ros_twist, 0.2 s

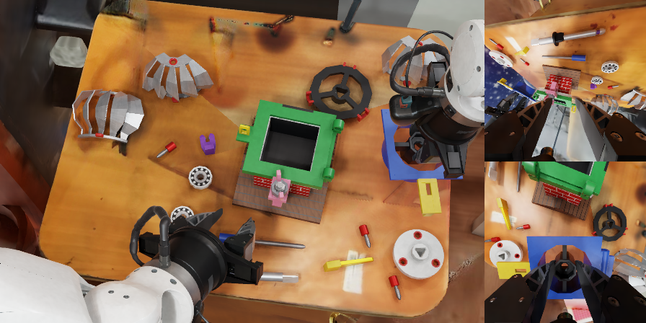R 465 -232 93, 7 13 -99, 100 3 8, 34. L 356 25 123, 67 -39 -63, 33 92 -23, 41. Camera 95 19 924, 39 -1 -92, -2 -100 0

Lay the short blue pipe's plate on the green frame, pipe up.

right_twist: {linear: {x: -0.043, y: 0.012, z: 0.040}, angular: {x: 0.19, y: -0.10, z: 0.02}}
right_gripper: {position: 0.000}
left_twist: {linear: {x: -0.007, y: -0.005, z: 0.013}, angular: {x: -0.15, y: 0.12, z: -0.08}}
left_gripper: {position: 0.042}
